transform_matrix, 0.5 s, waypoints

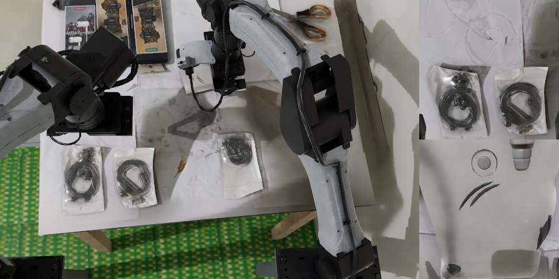R 426 -114 23, -2 -1 -100, 99 13 -3, 96. L 259 130 152, 16 0 -99, -1 -100 0, 89. Camera 2 -5 849, 31 -9 -95, -3 -100 8
right matrix: -0.130 0.991 -0.024 0.426 0.991 0.130 -0.014 -0.114 -0.010 -0.026 -1.000 0.023; gripper: 0.096
left matrix: 0.988 -0.006 0.156 0.259 -0.006 -1.000 -0.004 0.130 0.157 0.003 -0.988 0.152; gripper: 0.089

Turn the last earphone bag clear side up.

right matrix: -0.132 0.991 -0.011 0.427 0.991 0.132 -0.006 -0.115 -0.005 -0.011 -1.000 0.014; gripper: 0.090
left matrix: 0.987 -0.003 0.161 0.259 -0.003 -1.000 -0.001 0.130 0.161 0.001 -0.987 0.151; gripper: 0.090
